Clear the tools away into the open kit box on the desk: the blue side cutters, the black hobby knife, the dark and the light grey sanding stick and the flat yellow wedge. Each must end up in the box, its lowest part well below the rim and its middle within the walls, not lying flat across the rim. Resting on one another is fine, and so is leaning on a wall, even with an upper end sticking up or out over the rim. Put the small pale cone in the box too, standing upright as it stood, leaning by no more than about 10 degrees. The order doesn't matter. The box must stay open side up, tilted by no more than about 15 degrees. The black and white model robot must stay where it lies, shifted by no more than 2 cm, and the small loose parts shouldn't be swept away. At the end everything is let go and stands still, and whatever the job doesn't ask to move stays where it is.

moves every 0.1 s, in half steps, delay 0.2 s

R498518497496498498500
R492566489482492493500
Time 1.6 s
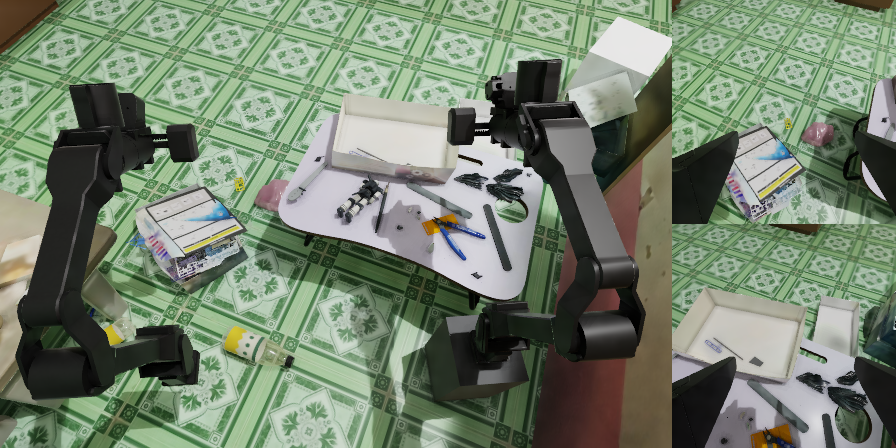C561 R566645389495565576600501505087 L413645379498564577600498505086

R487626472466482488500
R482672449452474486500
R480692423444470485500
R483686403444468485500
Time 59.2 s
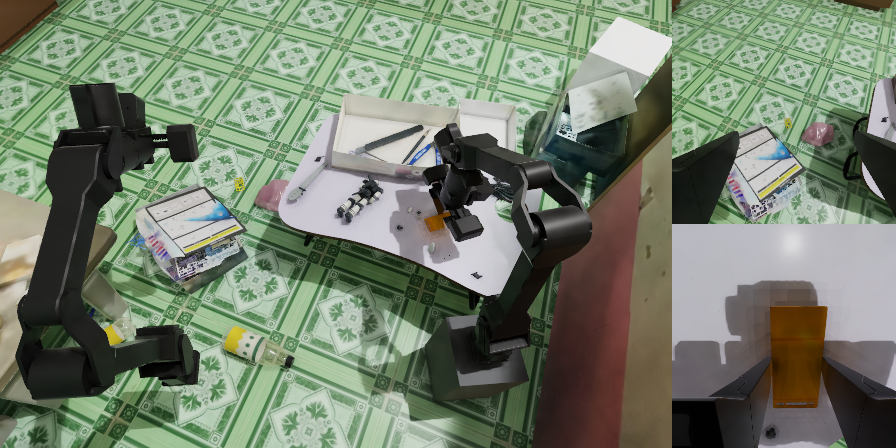C561 R558707371500600499530499405034 L413645379498564577600498504086

R498470501
R500470500
R501470502
R501480502
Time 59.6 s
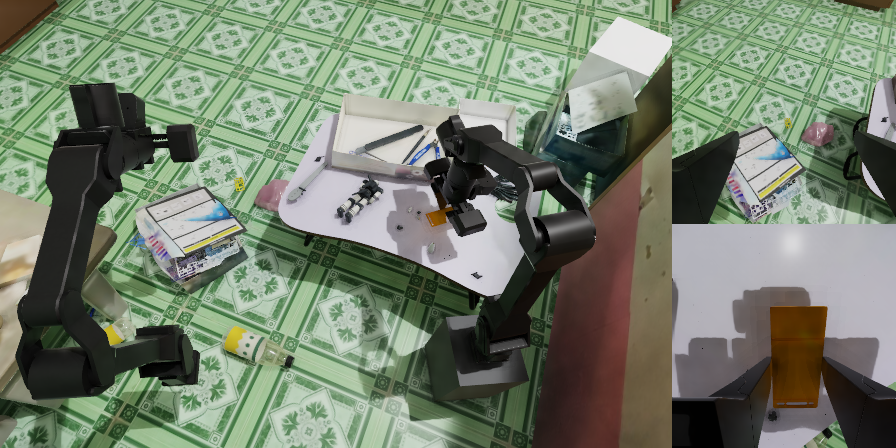C561 R558702371500600499530499405034 L413645379498564577600498504086

R500492503
hold
hold
R498496507503496500500
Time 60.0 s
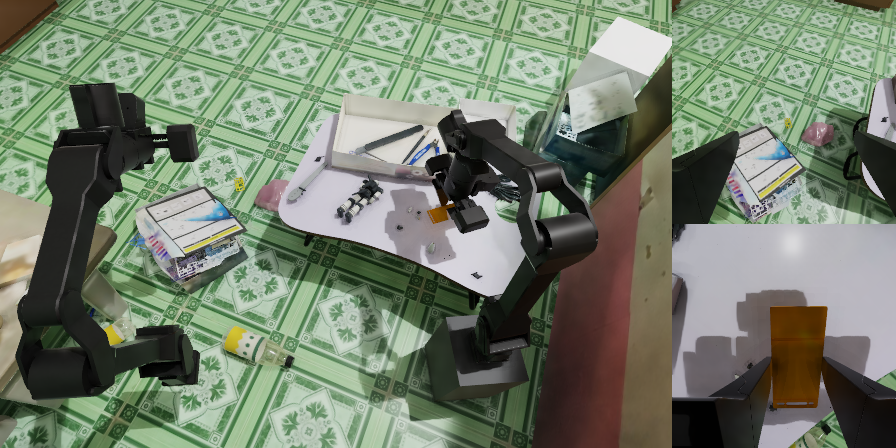C561 R558700371500600499530499405034 L413645379498564577600498504086

R492488526506488501500
R483476550510478500500
R472466573516466501500
R464458589520456500500
R460452600522448499500
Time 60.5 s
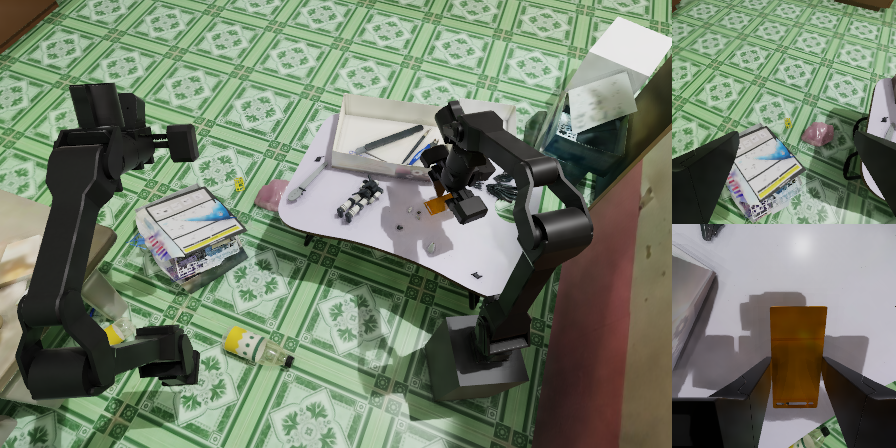C561 R554695382498600507547507412034 L413645379498564577600498504086

R455448603525446497500
R449446603526444495500
R447446599527442493500
R446448592527444493500
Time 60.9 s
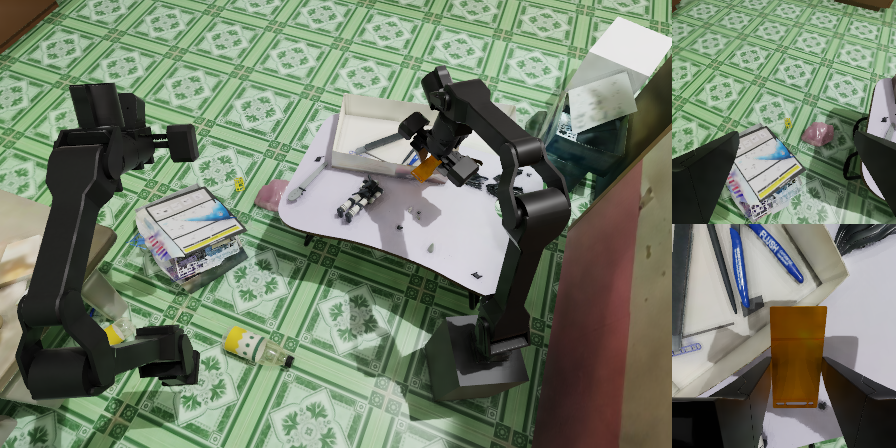C561 R546687400495598520573517434034 L413645379498564577600498504086

R450454580526448491500
R456458568523456491500
R462466553520464490500
R471472539515472494500
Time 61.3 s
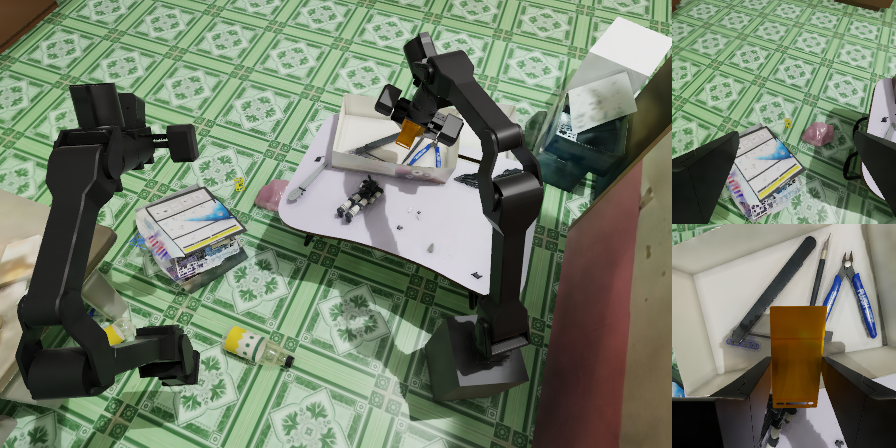C561 R535678417490594533592521468034 L413645379498564577600498504086

R485484524509484496500
R494494509504494499500
hold
hold
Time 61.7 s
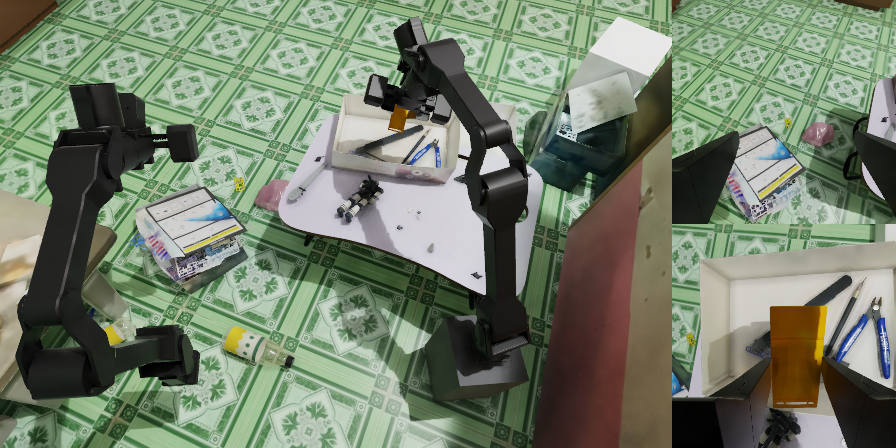C561 R532675423489592538596519482034 L413645379498564577600498504086

hold
hold
R498542507496500498500
R492636513486500495500
R496718505477500492500
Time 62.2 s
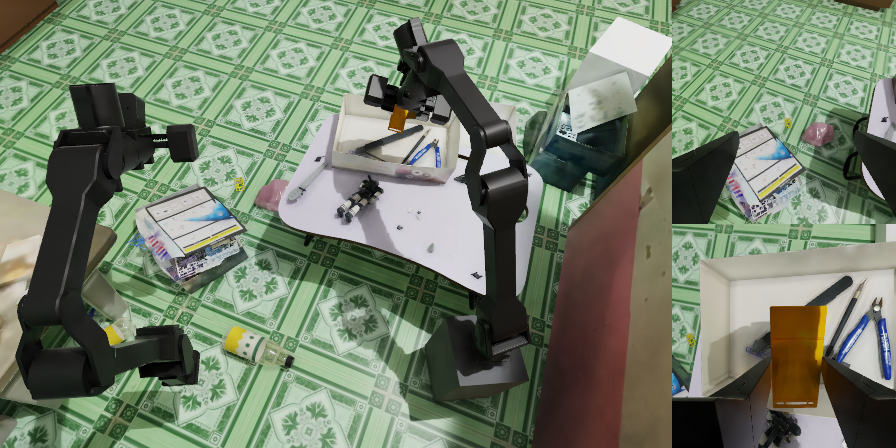C561 R531681424489592537596519482034 L413645379498564577600498504086

R501696492477500492500
R501592492489500498500
R502514499
R500496503
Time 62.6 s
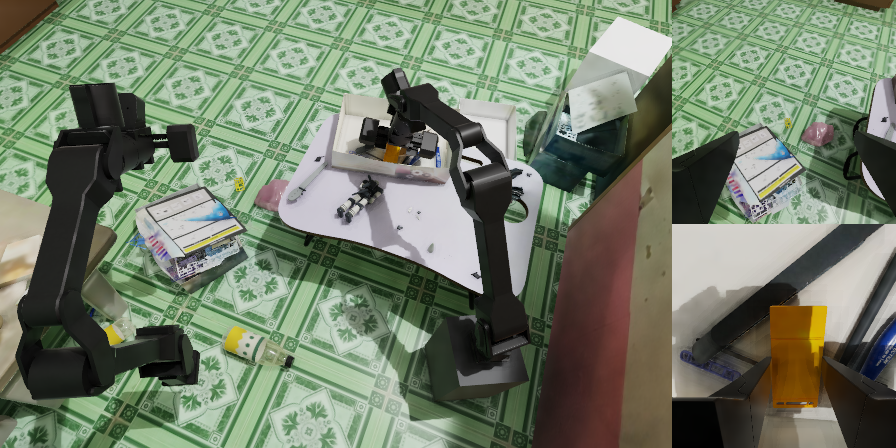C561 R531711422493596525597512480034 L413645379498564577600498504086

hold
hold
hold
R500500500500500500514
R500500500499500498514
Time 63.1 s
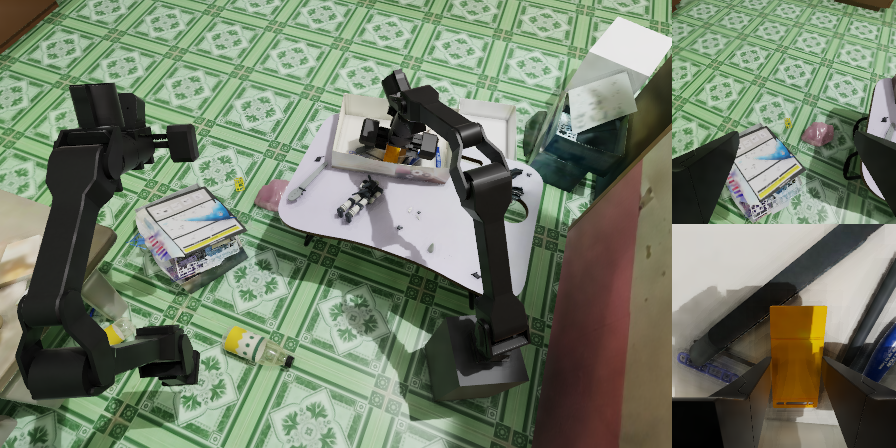C561 R531710423492596526597513480034 L413645379498564577600498504086

R500494500500500500509
R500492500
R500482497
R502472499
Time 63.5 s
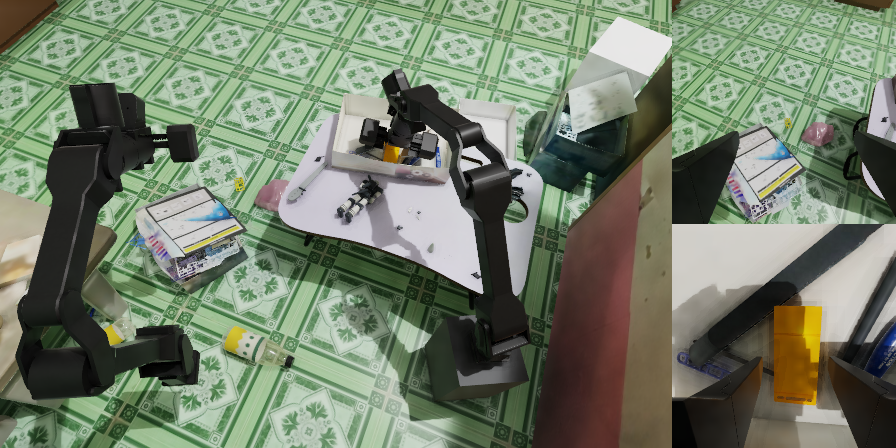C561 R531709423492596526597513480048 L413645379498564577600498504086

R500468497
R501470494
R502472493500500500494
R504470495500500500494
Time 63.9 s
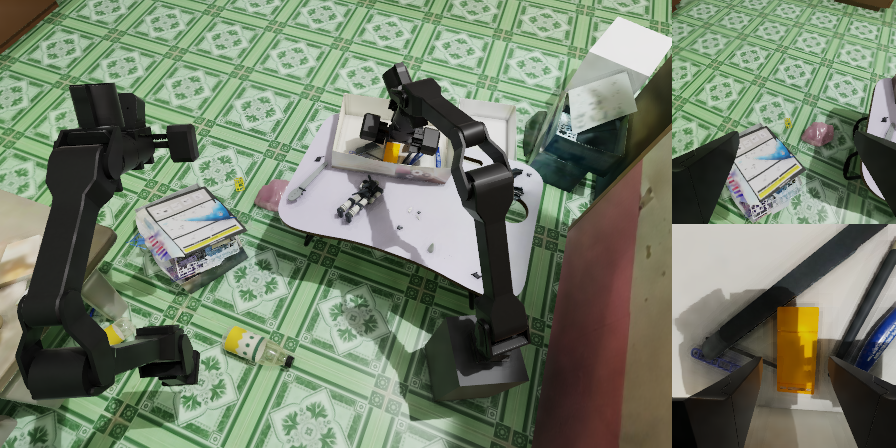C561 R532704422492596526597513480048 L413645379498564577600498504086

R504470495500500500488
R501470494500500500493
R500484497
R499492498
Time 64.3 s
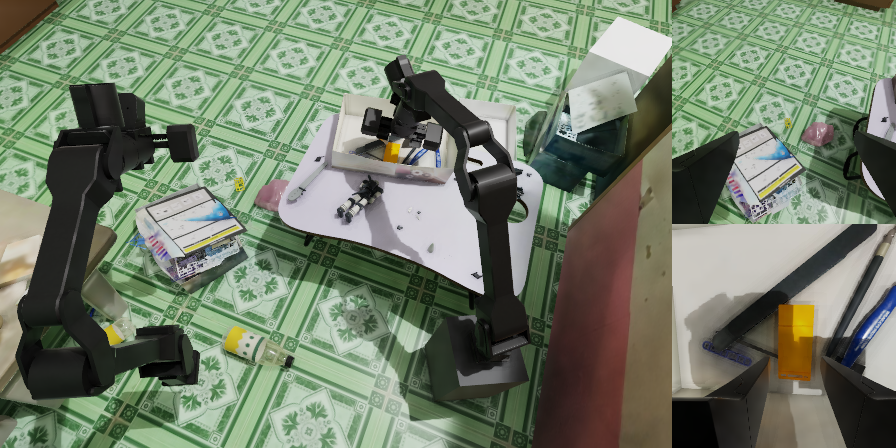C561 R532698421492596526597513480031 L413645379498564577600498504086

hold
hold
hold
hold
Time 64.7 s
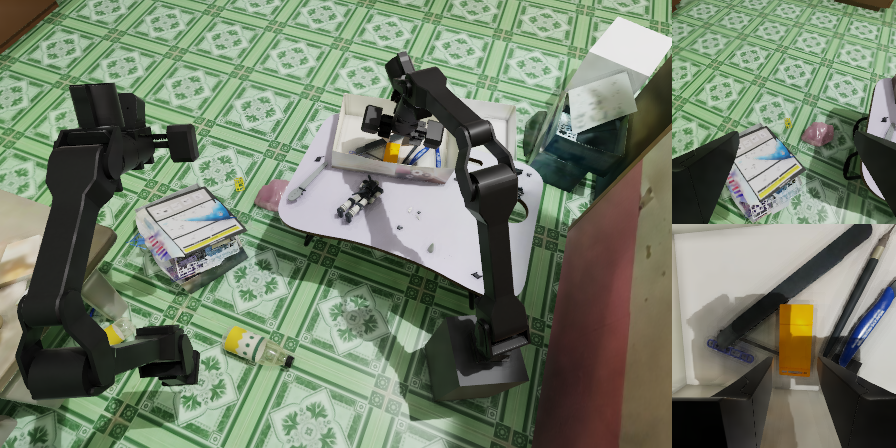C561 R532697421492596526597513480032 L413645379498564577600498504086

hold
R500500497
R503494490502498499500
R502488483503494498500
R507480475506492498500
R507476465506488498500
R509474456506486498500
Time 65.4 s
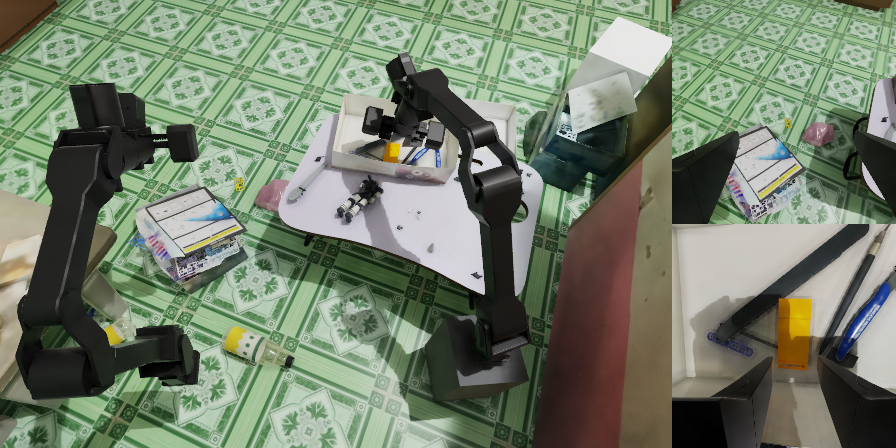C561 R532695417492596527598513483032 L413645379498564577600498504086

R512474446506486498500
R513476438509484498500
R516480431510482497500
R520486426510480497500
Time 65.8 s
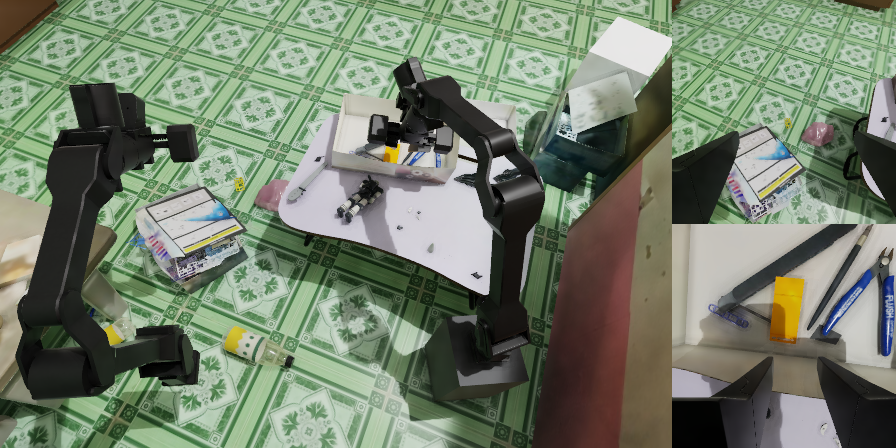C561 R536689405490594532599512495032 L413645379498564577600498504086

R522492419510482497500
R522498416512482496500
R524506412511480494500
R524514412511480494500
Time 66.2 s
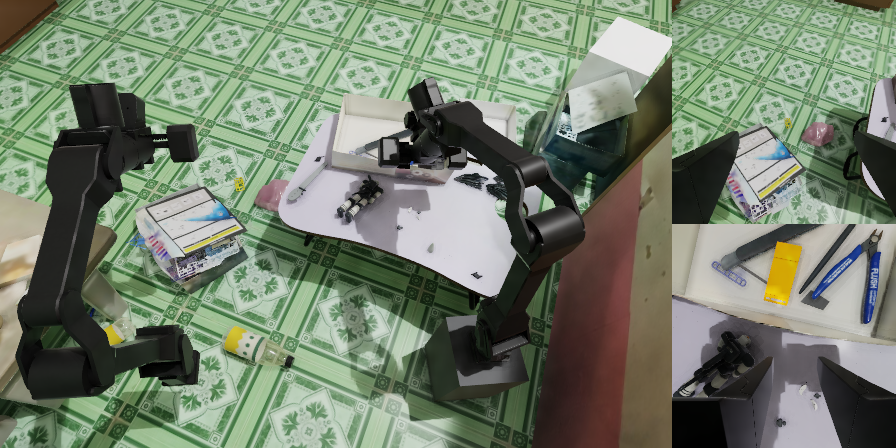C561 R539688391487592536599511507032 L413645379498564577600498504086

R526522414512482496500
R524528418512482496500
R524534422511482494500
R524538428509484496500
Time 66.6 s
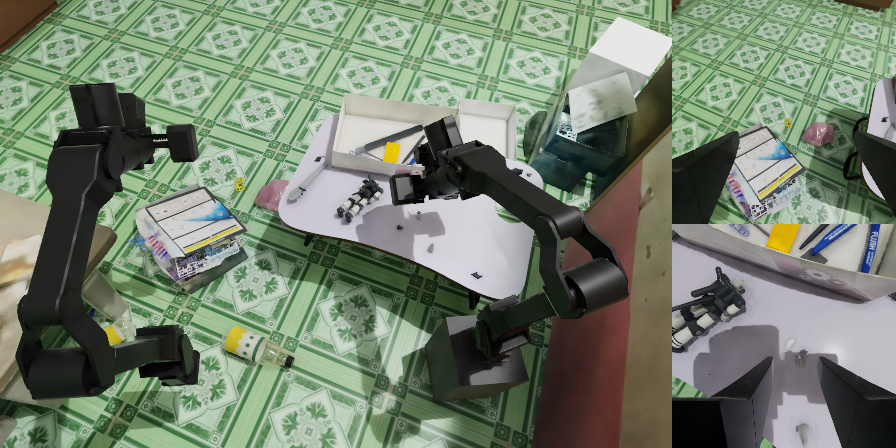C561 R545692372485589542597506522032 L413645379498564577600498504086

R520540436509486496500
R515538444508486497500
R514534455508488497500
R513530463506492498500
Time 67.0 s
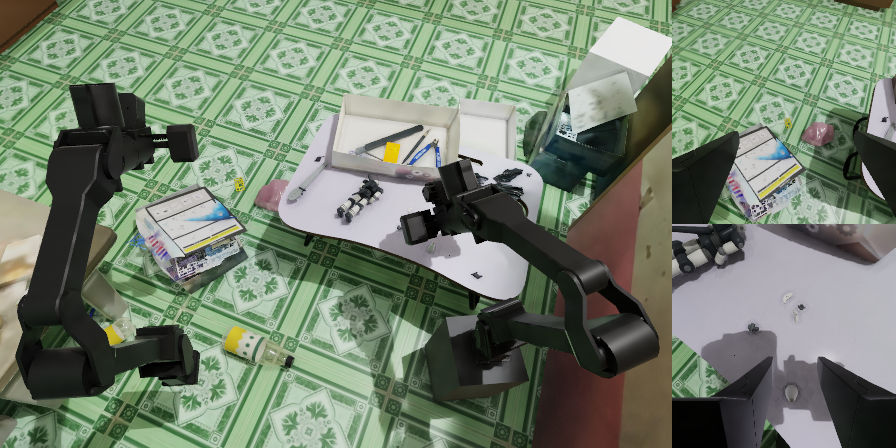C561 R548699360483587545595502531032 L413645379498564577600498504086

R508524474506494498500
R505514486
R502504496
hold
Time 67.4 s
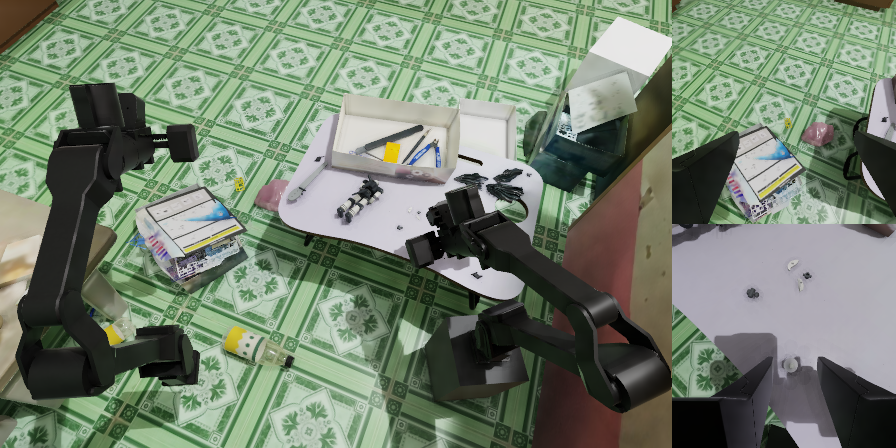C561 R550703355481586548593500536032 L413645379498564577600498504086

hold
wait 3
R500510500
R497516500
R497522500
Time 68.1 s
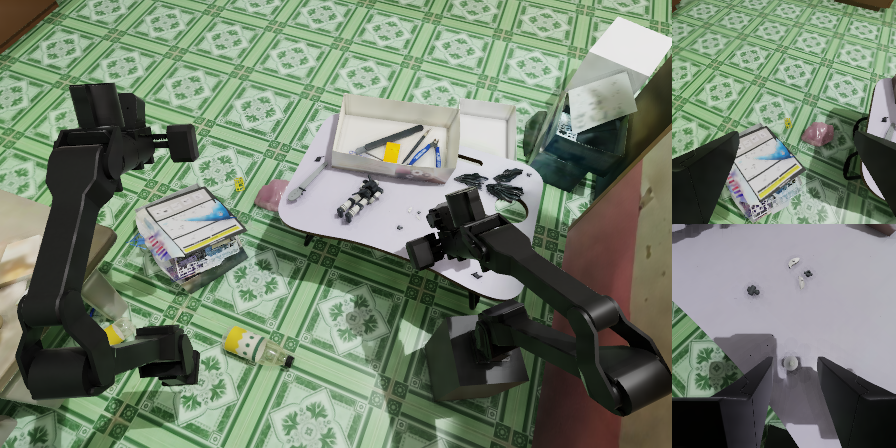C561 R550704355481586548593500536032 L413645379498564577600498504086

R498522501499498498500
R498522501
R500520500
R500520500
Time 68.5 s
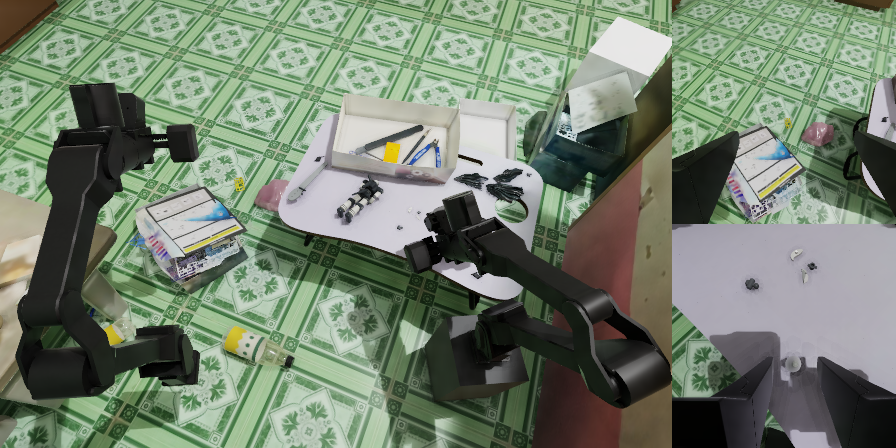C561 R550709355482586548593500537032 L413645379498564577600498504086

R500520500
R500514500
R500510500
R499506498498500501474
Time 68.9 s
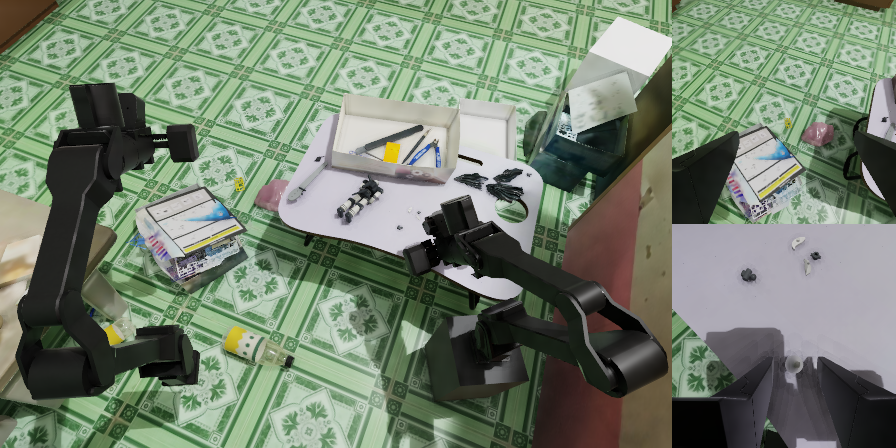C561 R550712355482586548593500537032 L413645379498564577600498504086

R500502500498500501474
R500500500500500500488
hold
hold
